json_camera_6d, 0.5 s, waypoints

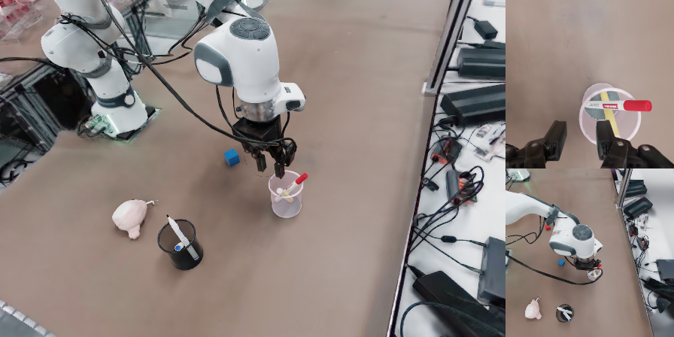R 45 3 829, 14 67 72, 84 30 -45, 34. Camera 751, -11 -66 -74
{"arm": {"position": [0.045, 0.003, 0.829], "rotation": [0.518, -0.675, 0.526, 0.843, 0.300, -0.446], "gripper": 0.034}}

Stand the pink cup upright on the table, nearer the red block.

{"arm": {"position": [0.049, 0.032, 0.864], "rotation": [0.520, -0.674, 0.525, 0.841, 0.295, -0.454], "gripper": 0.033}}
